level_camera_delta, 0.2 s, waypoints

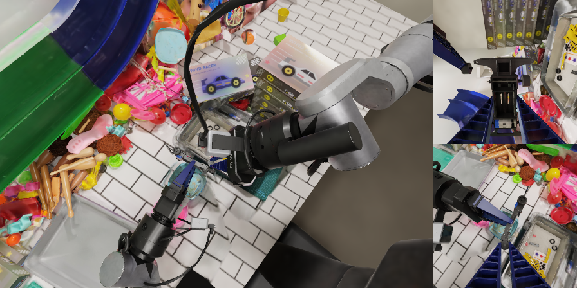R -5 496 133, -67 75 -1, -1 0 100, 14. L -57 558 141, 51 0 86, 0 100 0, 35. Camera 771, 1 94 34, 100 -1 0

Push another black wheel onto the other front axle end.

R493502498500500500486 L500500500500500500465
